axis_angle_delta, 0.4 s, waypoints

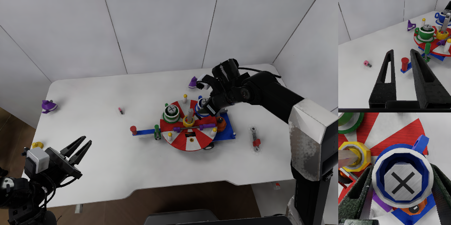R 414 -103 138, 34 36 -87, 72 -69 0, 56. L 267 286 221, 77 -64 0, -64 -77 0, 18. Camera 73 61 688, 51 -5 -86, -9 -100 0

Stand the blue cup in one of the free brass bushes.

right position: 0.2 0.0 -0.8; rotation: 0.62 0.57 -0.54 0.9; gripper: 4.2
left position: 0.0 0.0 0.0; gripper: 1.8
